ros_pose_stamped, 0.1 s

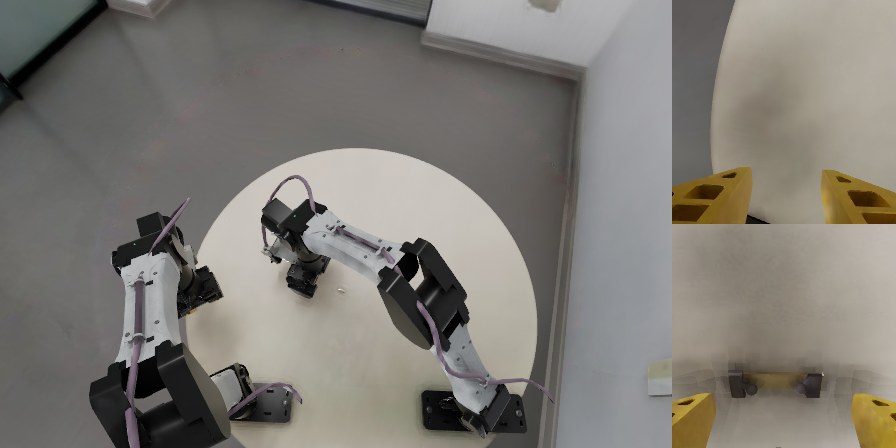R 269 103 27, -2 -2 -100, 93 -36 -1, 70. L 178 323 85, -1 -1 -100, 51 -86 0, 34. Camera -22 43 835, 46 2 -89, 4 -100 0
right_pose: {position: {x: 0.2687, y: 0.1031, z: 0.0268}, orientation: {x: 0.825, y: 0.565, z: -0.013, w: 0.005}}
right_gripper: {position: 0.0696}
left_pose: {position: {x: 0.1785, y: 0.3231, z: 0.0851}, orientation: {x: 0.964, y: 0.267, z: -0.006, w: 0.002}}
left_gripper: {position: 0.0339}

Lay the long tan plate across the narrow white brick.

right_pose: {position: {x: 0.2677, y: 0.1049, z: 0.0236}, orientation: {x: 0.825, y: 0.566, z: -0.010, w: 0.004}}
right_gripper: {position: 0.0704}
left_pose: {position: {x: 0.1784, y: 0.3230, z: 0.0849}, orientation: {x: 0.964, y: 0.267, z: -0.006, w: 0.002}}
left_gripper: {position: 0.0342}
